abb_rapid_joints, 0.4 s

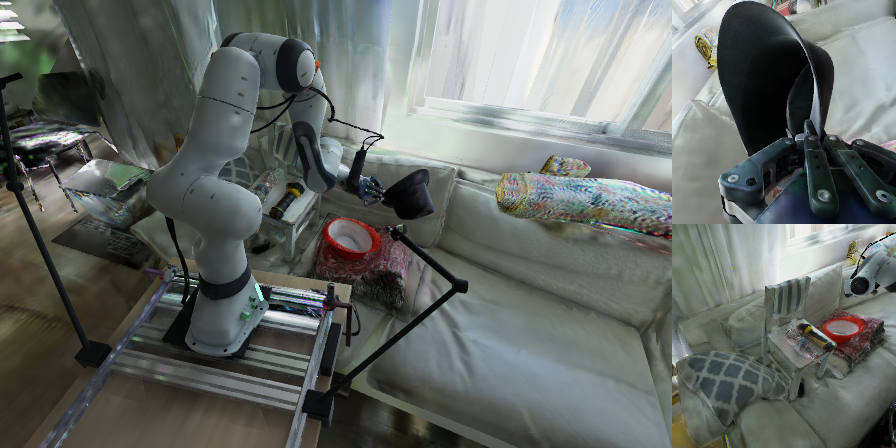R joints -14 38 -4 -121 -104 124 6, 517 -353 404, 12 -91 -41, -89 8 -45, 4. Camera -488 -376 1135, 74 16 -65, 21 -98 0
MoveAbsJ [-14.3,37.6,-4.1,-120.9,-104.4,123.8,6.1], vmax, fine, tool0;
g_MoveTo 4.3;

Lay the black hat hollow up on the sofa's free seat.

MoveAbsJ [-26.0,45.4,-6.5,-112.6,-108.1,134.4,30.2], vmax, fine, tool0;
g_MoveTo 0.0;
